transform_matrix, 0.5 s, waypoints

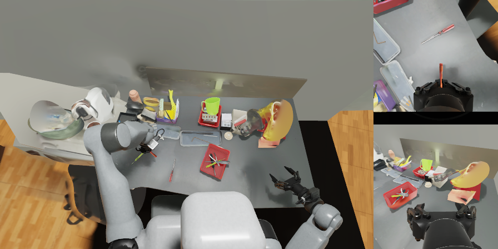R 299 -448 196, 74 32 -59, 39 -92 0, 89. L 455 216 91, 0 -1 -100, -75 66 -1, 7. Camera 50 31 1386, 40 -2 -92, -3 -100 1
right matrix: 0.542 0.392 0.744 0.299 0.227 -0.920 0.319 -0.448 0.809 -0.004 -0.588 0.196; gripper: 0.089
left matrix: -0.656 -0.754 0.001 0.455 -0.754 0.656 -0.007 0.216 0.005 -0.005 -1.000 0.091; gripper: 0.007

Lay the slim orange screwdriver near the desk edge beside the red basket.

left matrix: -0.905 -0.426 -0.002 0.454 -0.426 0.905 -0.007 0.218 0.005 -0.006 -1.000 0.092; gripper: 0.000
